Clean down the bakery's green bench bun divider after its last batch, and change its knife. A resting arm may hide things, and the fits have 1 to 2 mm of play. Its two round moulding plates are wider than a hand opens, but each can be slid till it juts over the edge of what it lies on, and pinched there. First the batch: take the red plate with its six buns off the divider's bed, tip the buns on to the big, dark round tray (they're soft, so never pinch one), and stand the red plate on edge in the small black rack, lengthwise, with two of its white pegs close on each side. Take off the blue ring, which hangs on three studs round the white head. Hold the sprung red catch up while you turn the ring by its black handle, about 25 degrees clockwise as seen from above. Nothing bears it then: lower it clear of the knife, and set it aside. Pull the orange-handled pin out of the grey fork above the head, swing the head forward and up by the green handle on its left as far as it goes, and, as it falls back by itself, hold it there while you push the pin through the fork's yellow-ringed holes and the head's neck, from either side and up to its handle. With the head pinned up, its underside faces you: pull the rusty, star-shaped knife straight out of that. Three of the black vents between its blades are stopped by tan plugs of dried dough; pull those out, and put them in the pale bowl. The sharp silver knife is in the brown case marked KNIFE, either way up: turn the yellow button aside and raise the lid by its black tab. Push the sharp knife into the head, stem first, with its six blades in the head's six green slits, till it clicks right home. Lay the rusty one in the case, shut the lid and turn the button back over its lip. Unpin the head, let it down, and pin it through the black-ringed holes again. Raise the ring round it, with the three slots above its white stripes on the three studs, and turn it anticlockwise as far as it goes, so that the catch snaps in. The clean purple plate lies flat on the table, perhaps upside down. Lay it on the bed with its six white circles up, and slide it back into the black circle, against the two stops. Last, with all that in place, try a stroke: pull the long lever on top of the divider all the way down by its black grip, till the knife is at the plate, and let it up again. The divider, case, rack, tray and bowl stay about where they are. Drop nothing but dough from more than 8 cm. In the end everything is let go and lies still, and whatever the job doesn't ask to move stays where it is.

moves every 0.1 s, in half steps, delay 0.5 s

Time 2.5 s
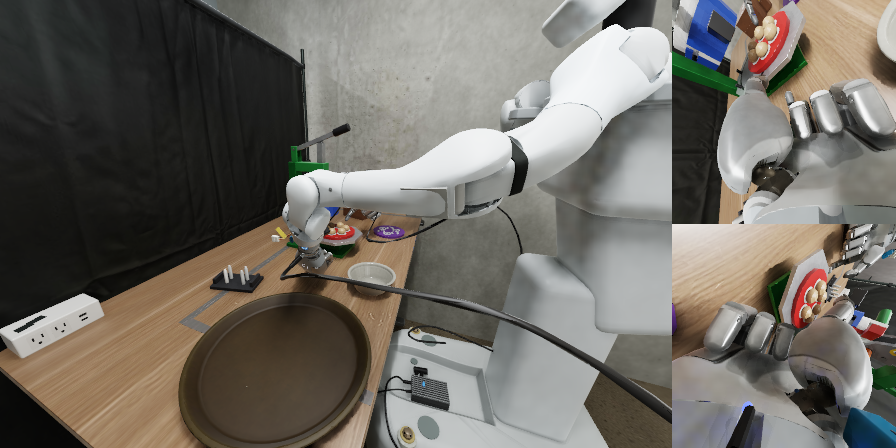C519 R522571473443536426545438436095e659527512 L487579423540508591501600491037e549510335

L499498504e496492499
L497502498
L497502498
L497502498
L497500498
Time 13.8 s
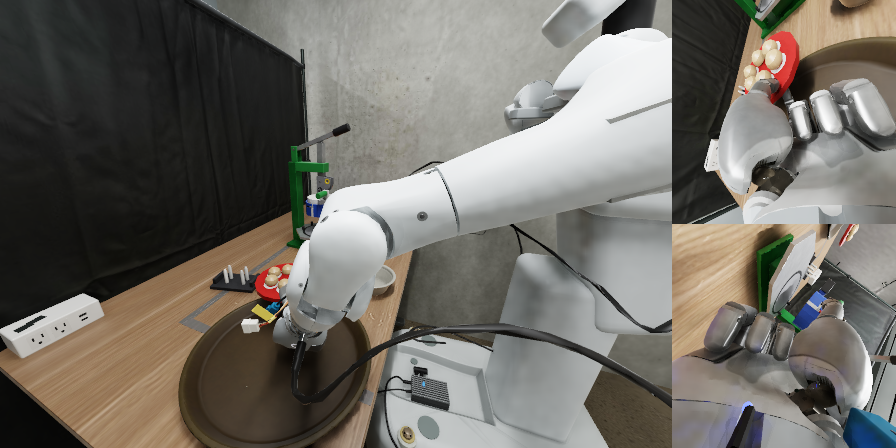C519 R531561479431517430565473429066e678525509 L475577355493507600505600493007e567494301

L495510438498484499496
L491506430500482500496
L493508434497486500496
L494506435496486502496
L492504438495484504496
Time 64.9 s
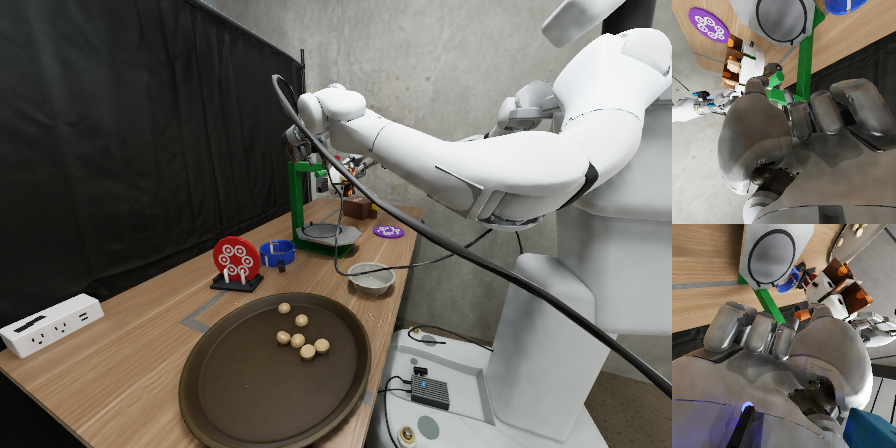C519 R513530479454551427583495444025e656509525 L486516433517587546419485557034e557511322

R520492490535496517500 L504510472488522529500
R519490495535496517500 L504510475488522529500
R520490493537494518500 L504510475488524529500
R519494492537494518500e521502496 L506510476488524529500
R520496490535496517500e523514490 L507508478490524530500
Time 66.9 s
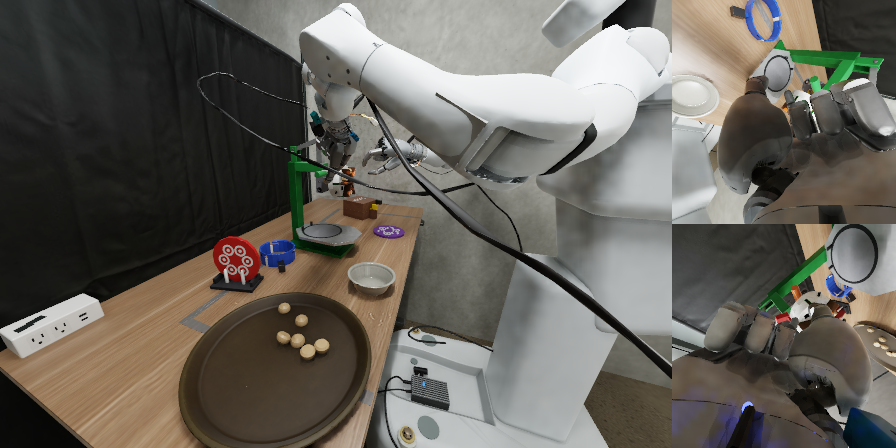C519 R530523468420561503560578520025e671504524 L495523415444578528522481596034e551497319

R484494475534496518500 L508510496495504506500
R489498484520496510500 L500506497
R491498485518496509507 L497506498
R491494485524496511507 L497504498e502484494
R491496483523496510500 L497504498e500482493
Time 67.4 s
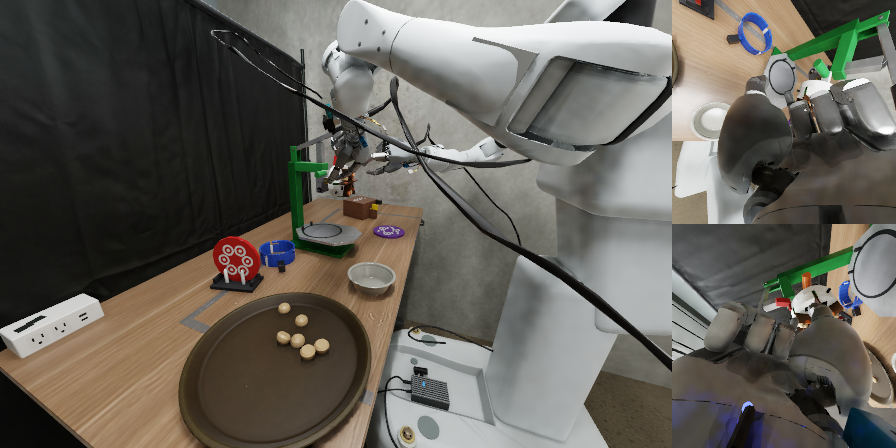C519 R528522462412545516547575547025e669512521 L499523413432565535544498590034e555489310

R493496492512498507500 L495504494
R493496492511498506500 L496504495
R493496490514498508500 L497504498
R491494488518498509500 L497502498
R491498488518498509500 L497502498
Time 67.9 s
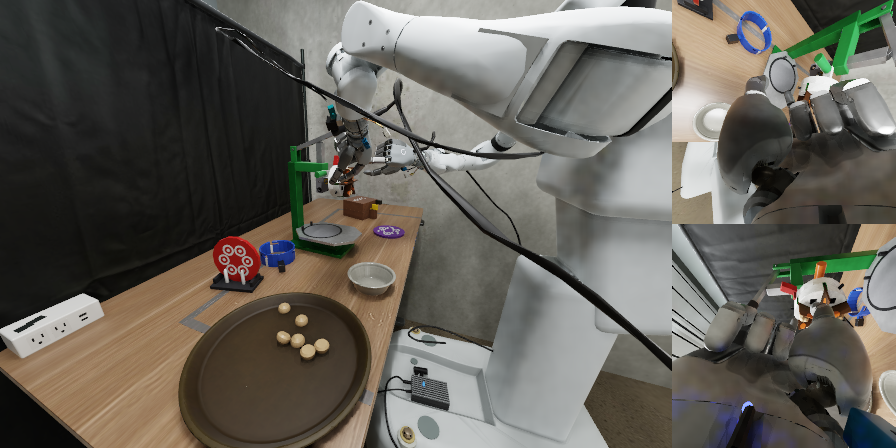C519 R526522458407531521538567564031e666516519 L500524413432564535546499589034e556488309

R493496492512498507500 L497502498
R498498496 L497504498
L497504498
L497502498
L497502498
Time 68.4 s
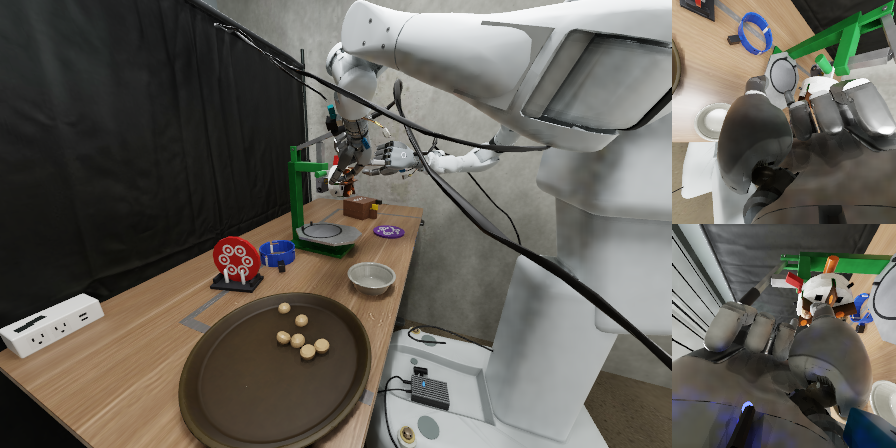C519 R524521455405523524533561573031e664518519 L500524413432564535546500589034e556486308

hold
L497502498
L497502498
hold
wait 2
R485504506500500500489
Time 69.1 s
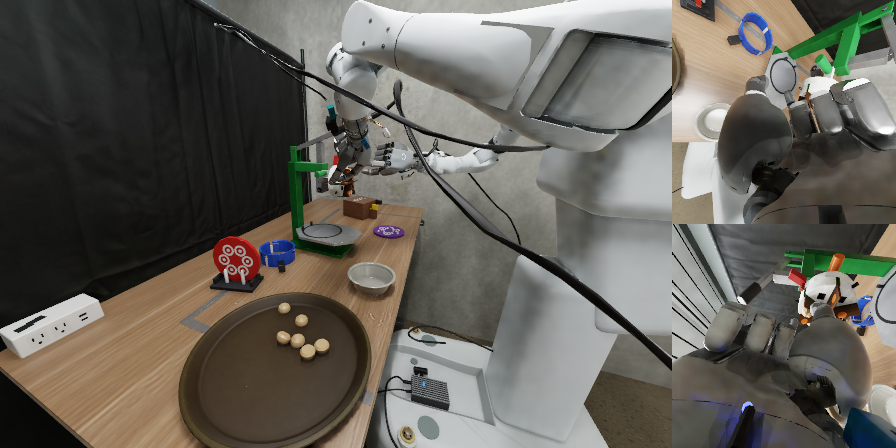C519 R524521454405520524531559575031e663519518 L500524413432564535545500589034e556486308

R470506510500500500489
R466508512500500500491
R468506508
R472508506
R476506504
R486504502
R494502501
R500502497498500499483
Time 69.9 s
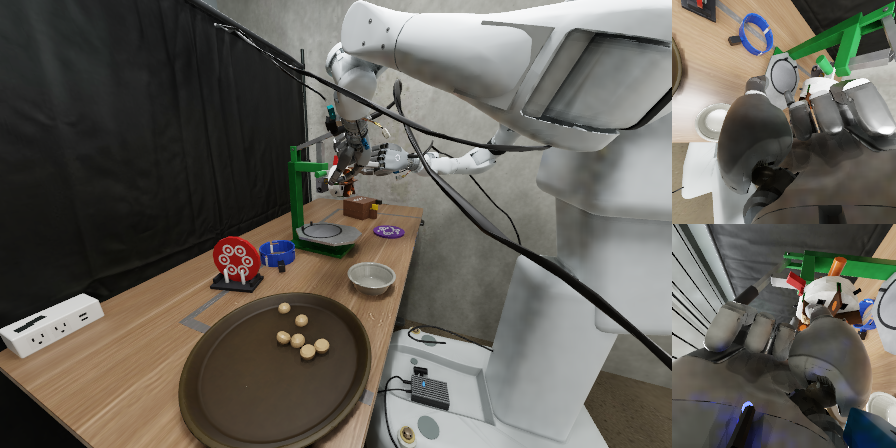C519 R519522456405519524530558575019e660520518 L499524413432564534545500589034e556486308

R500502497498500499483
hold
hold
hold
hold
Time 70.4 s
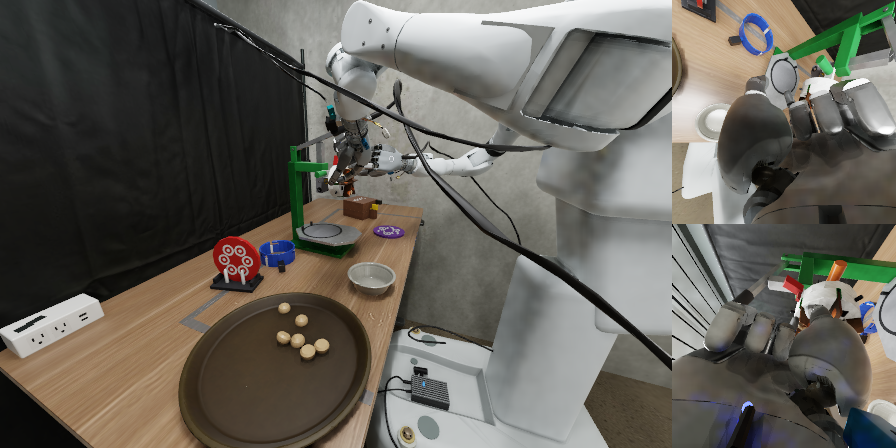C519 R515522457405519524530558575009e657522517 L499524413432564534545500589034e556486308

hold
R509502492
R515504487
R526502482
R532500482
R521500489
R520498490
R520494493
R522494491
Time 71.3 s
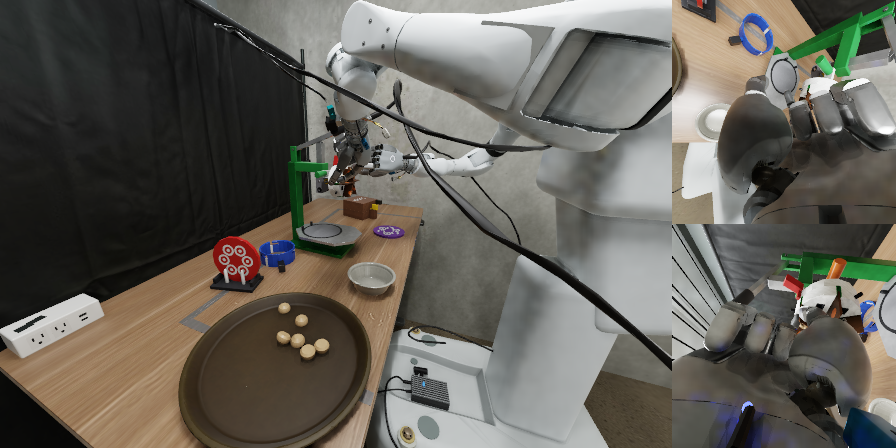C519 R516522456405519524531559575001e658522517 L499524413432564534545500589034e556486308

R512494494
R511492496
R512492497
R515492494
R514490495
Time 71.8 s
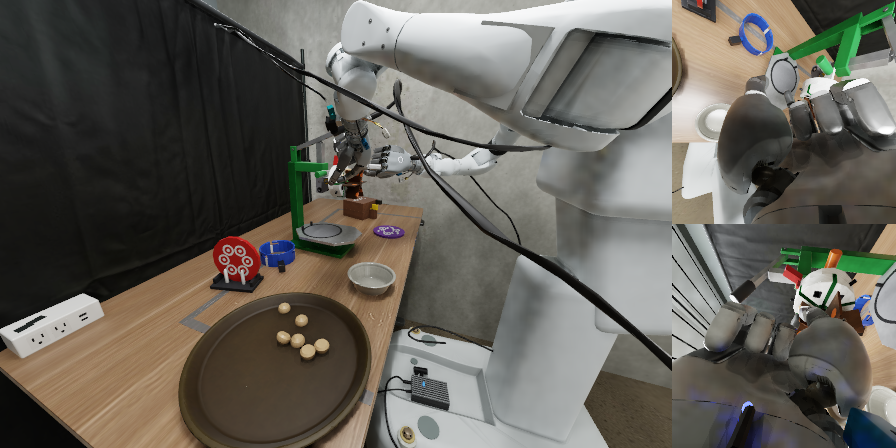C519 R522523453405521524531558575001e661521517 L499524413432564534545500589034e556486308

R512490494
R507492498
R503492500
R502494501
R502492501
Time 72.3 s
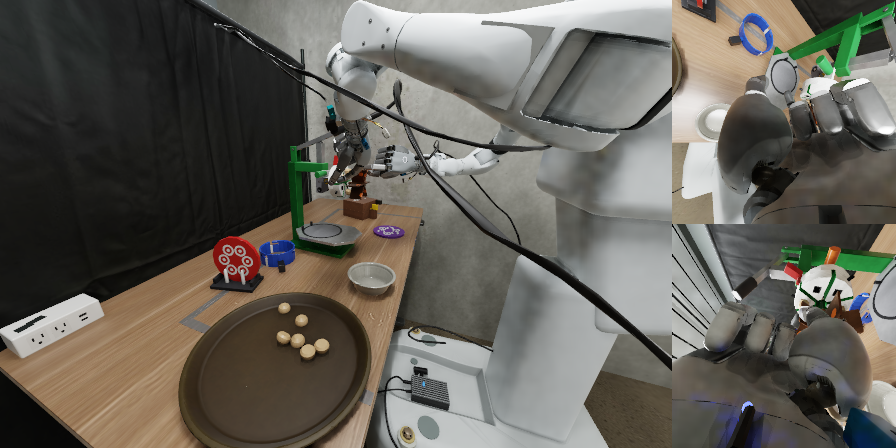C519 R525523452405521524531558575001e663520517 L499524413432564534545500589034e556486308

R502492501
R500492503
R500494503
R499492502
R500494500
R500494500
R500494500
R500494500
R500494500
R500494500
R500494500
R499496502
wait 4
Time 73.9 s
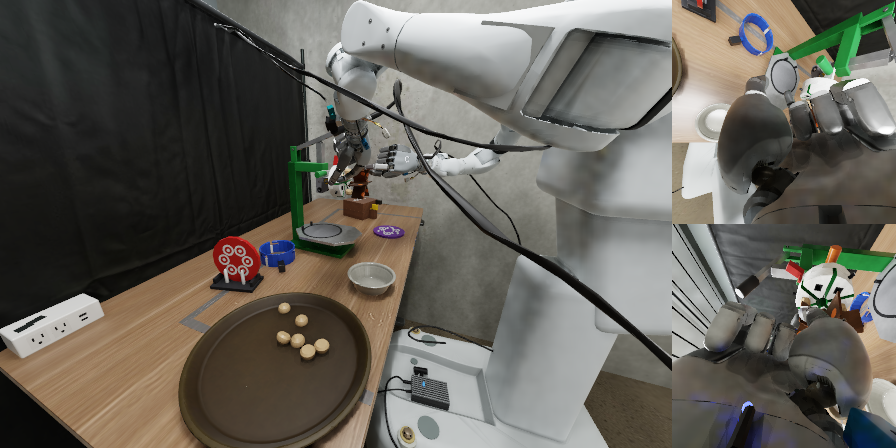C519 R526523451405520524531558575001e664519518 L499524413432564534545500589034e556486308

R520508523491504495500
R540516543479508491500
R539520538482506491500
R539524538483506489500
R543524546477508487500
R535522537482508491500e537470501
R522528534479508489500e535492491
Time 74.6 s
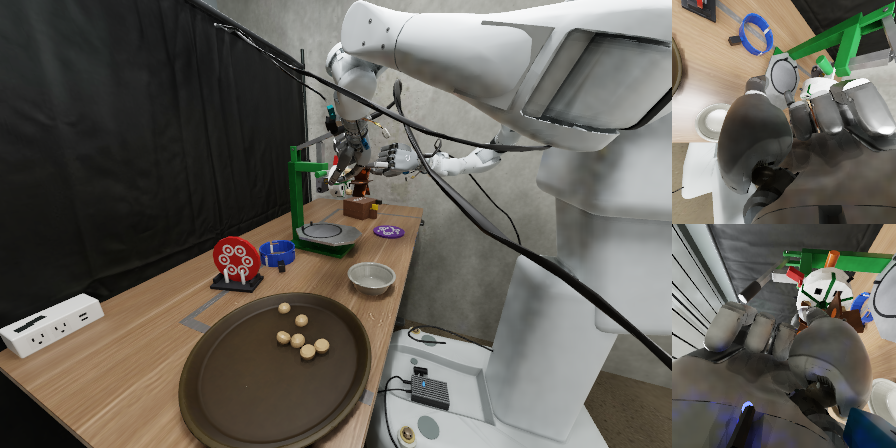C519 R528522454406522524533562571001e666517518 L499524413432564534545500589034e556486308

R513534545468510486500
R504538554465514486500
R495542549468514486500
R490544545467512484500 L511498519e494494505
R487538546467512484500e513522483 L522494537e486496515
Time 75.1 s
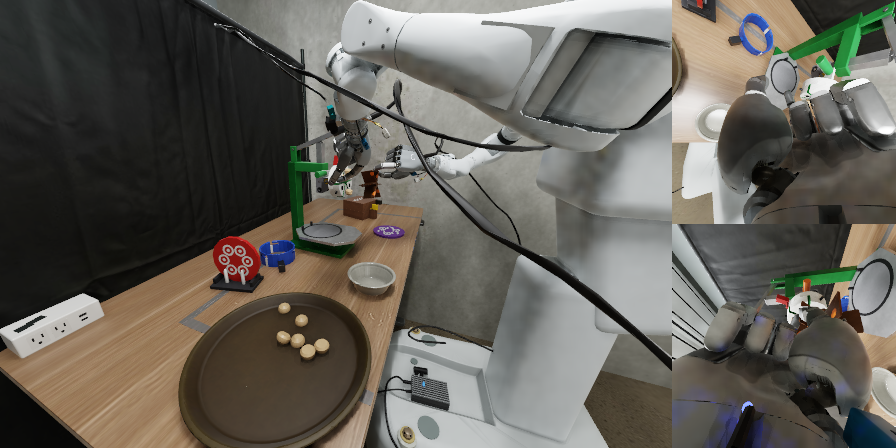C519 R536527464410535525543570557001e675508521 L499524413432564534545500589034e556486308

R488536549467512484500e515526481 L531492549
R488536549465512486500 L534492554
R487536550467514487500 L536492555
R486538547468514486500 L534490554e478494526
R485536546468512486500 L534490554e477486523
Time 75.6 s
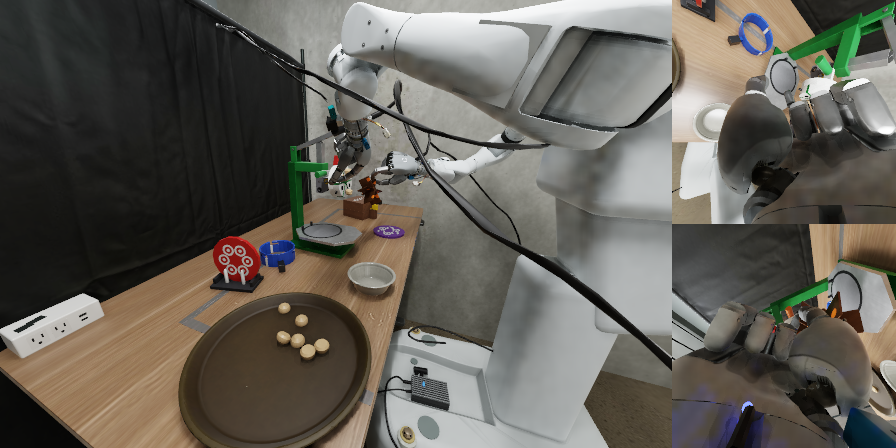C519 R536537476418554521558577528001e679509519 L500524415431564534544500590034e555486309

R485534549467512487500 L532490553
R484534551467512487500 L534492554
R484534551467512487500 L536492555
R484534551467514484500 L534492554e478488531
R484534551467514484500 L536492555e478484531
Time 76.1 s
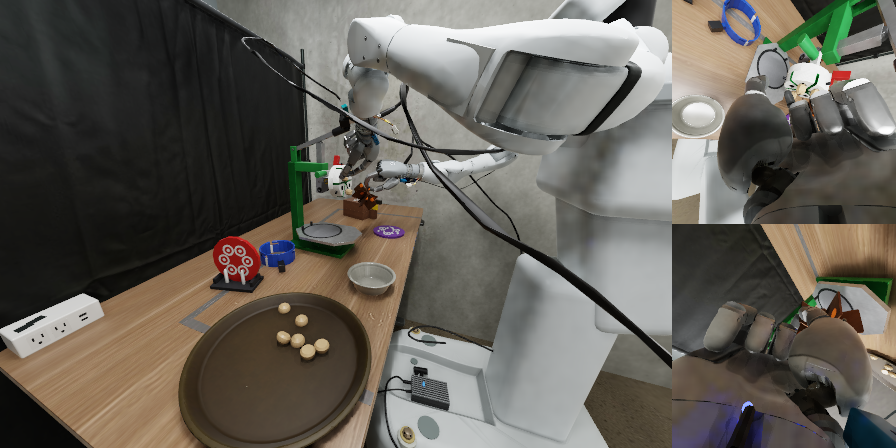C519 R532548489430571509570571494001e680515515 L508522428431564534544500590034e550487316

R483532548467512487500 L532492553
R484532551467512487500 L537492554
R485536552467512487500 L524494534
R483536552467514487500 L512496514
R485548546470512487500
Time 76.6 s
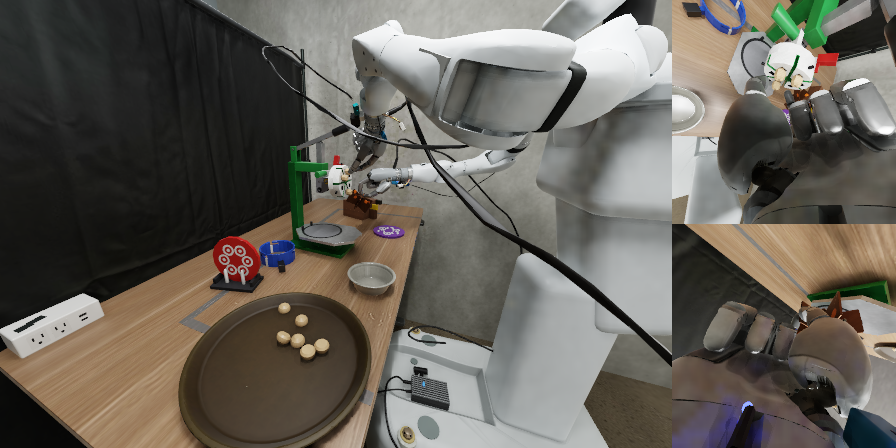C519 R529557499439579494576556468001e678518514 L514520440431564534544500590034e545486322

R487556540473510489500 Le499484494
R492546527482506491500 L503500502e499484494
R496552512491504495500
R495554504 L504502501
R500556497497500498500 L504500501
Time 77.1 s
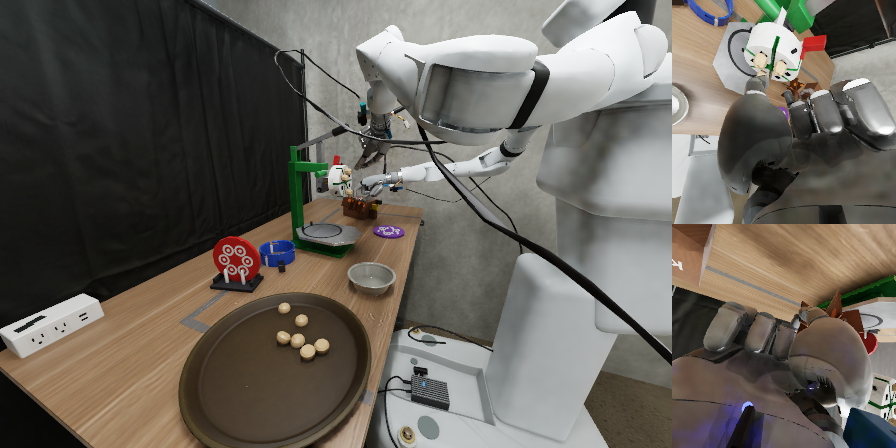C519 R526566511448582476577533446000e673522513 L519519447431564534545500589034e542485328

R501546496
R500536497
R501534496
R501530496
R500522497 Le501488496
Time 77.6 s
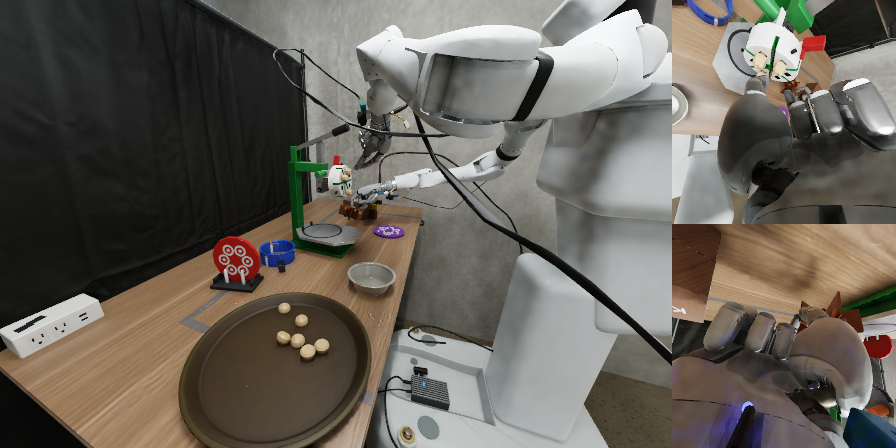C519 R524579517450581469576523439000e668526511 L519519447431564534545500589034e542483328

R500518497 Le499486494
R501516496
R499516494
R499518494
R500514497
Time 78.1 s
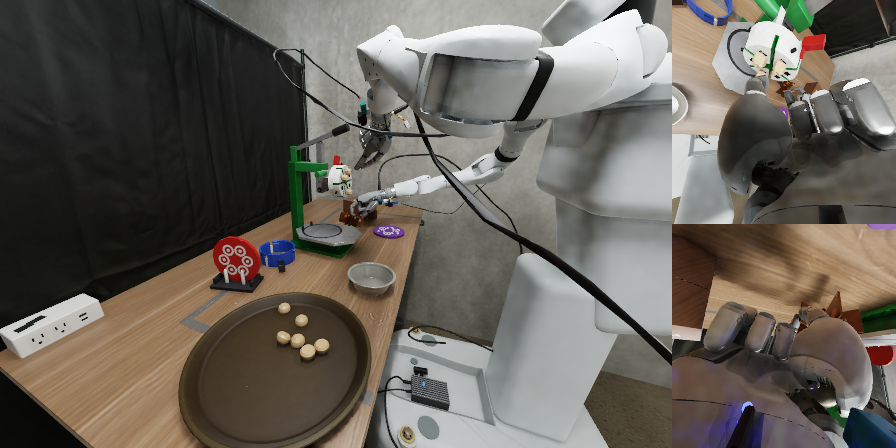C519 R524587517451581469576523439000e666529509 L519519448431564534545500589034e542483327

R501508496
R500502497
R499500494
R499500494
R501500496
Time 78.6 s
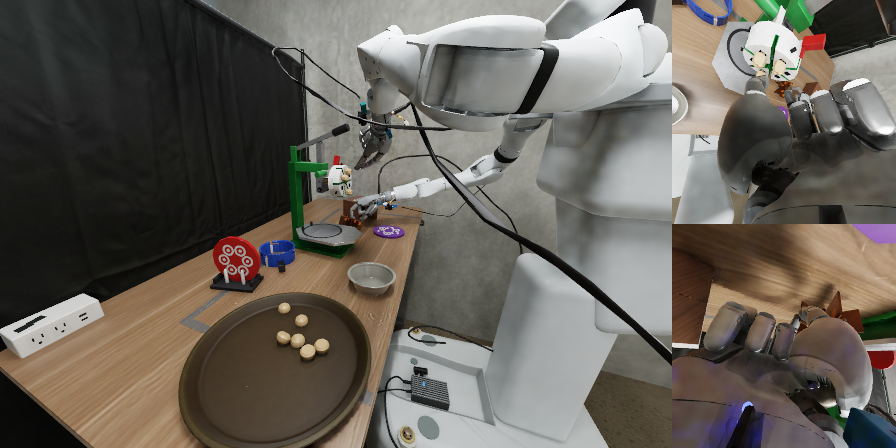C519 R524591517451581469576523439000e665530508 L519519448431564534545500589034e542482327

R501500496
R501500496
R501500496
R501500496
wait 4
R500500500500500500523 L483508509500500500496
R500500500500500500523 L465516519
R500502500500500500514 L464520520
L473520515
R505476504 L481518511
R511452509 L484520508
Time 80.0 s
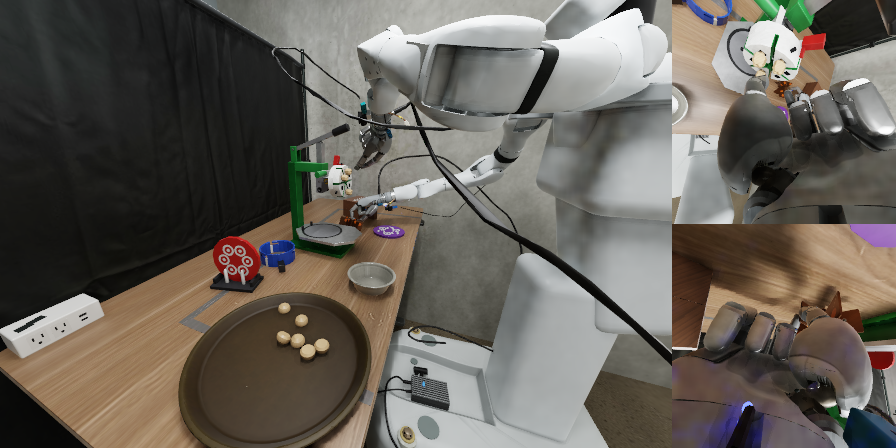C519 R524591516450581469576523439007e665530508 L518519448431564535545500589034e542482328

R518434519504502501500 L494516505500500497494
R528434526510506503500 L499510502500500497494
R523456520508506503500 L502506501
R530468526514510505500 L500504503500500500476
R539468541522516507500 L500504503500500500476
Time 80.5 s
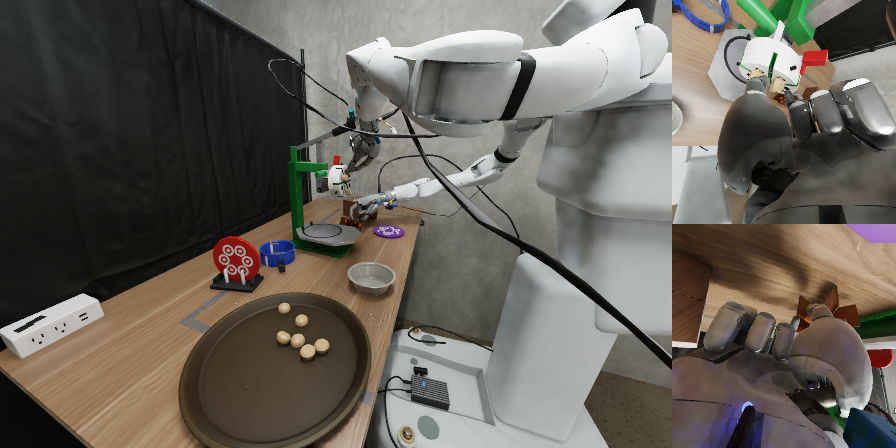C519 R525588516450581468576523439021e666529509 L512522451431564534545500589033e540483331

R536476532519514505500 L502502501500500500487e498492499
R537478531519514505500 L502502501500500500487e498490499
R542472540524516508500 L502502501500500500487
R532478530518512506500
R535480530516514505500
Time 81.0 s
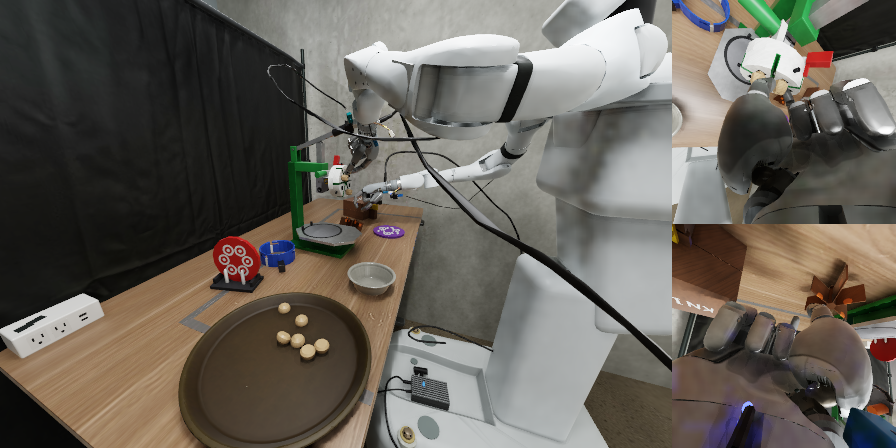C519 R530575522445581479571532437021e675524510 L511524452432564534545500589016e540484332

R541472539522518507500
R534480531518514506500
R535482530518514506500
R539474541522518507500
R532482530516514505500
